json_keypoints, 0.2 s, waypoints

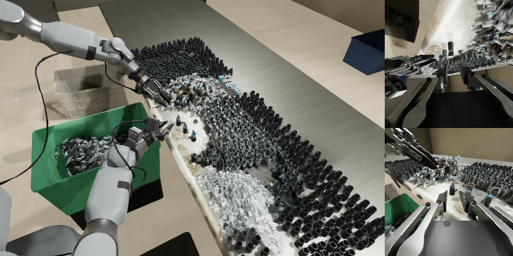R 647 180 63, 78 55 -31, 58 -82 0, 31. L 670 259 110, 51 -61 -61, 77 64 -1, 27. Camera 447 -501 765, 29 63 -72, 91 -42 0
{"right": {"points": [554.2, 114.7, 100.2, 632.4, 201.4, 62.6, 662.1, 159.4, 62.8]}, "left": {"points": [609.0, 332.0, 183.2, 688.0, 273.9, 110.1, 652.0, 243.7, 110.4]}}

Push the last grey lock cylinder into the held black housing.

{"done": true}
